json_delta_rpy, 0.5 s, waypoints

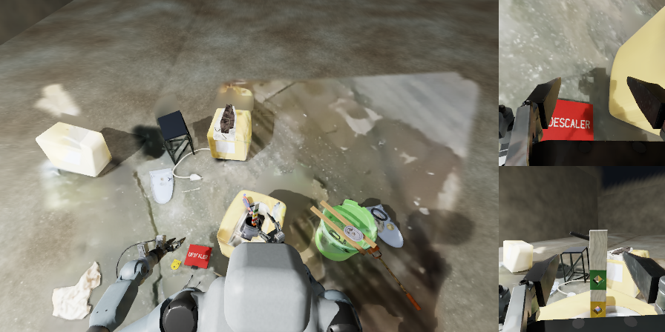R 411 -12 481, 81 55 19, 56 -83 -1, 69. L 367 430 276, 72 -35 -60, -9 -90 42, 69. Camera -57 26 1475, 62 3 -79, 4 -100 -1

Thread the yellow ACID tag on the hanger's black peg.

{"right": {"position": {"x": -0.1, "y": 0.0, "z": -0.3}, "rotation": {"roll": -0.1, "pitch": 0.0, "yaw": 0.0}, "grip": 0.69}, "left": {"position": {"x": -62.3, "y": 72.3, "z": -130.0}, "rotation": {"roll": 24.2, "pitch": 16.5, "yaw": -13.0}, "grip": 0.69}}
